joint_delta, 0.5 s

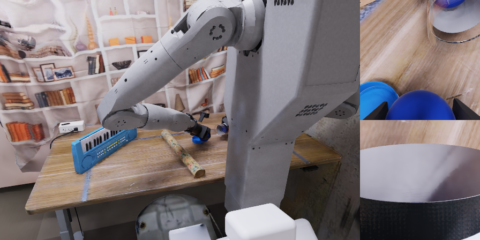R joints -9 -38 41 95 43 -2 47, 502 -112 41, 33 42 -85, 78 38 49, 65. L joints 21 48 -68 -101 36 18 4, 439 44 59, 40 -65 -64, -85 -53 0, 56. Camera -706 495 678, 89 -24 -40, -26 -97 0

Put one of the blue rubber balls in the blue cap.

R500500500500500500500485 L513510510523509476530492
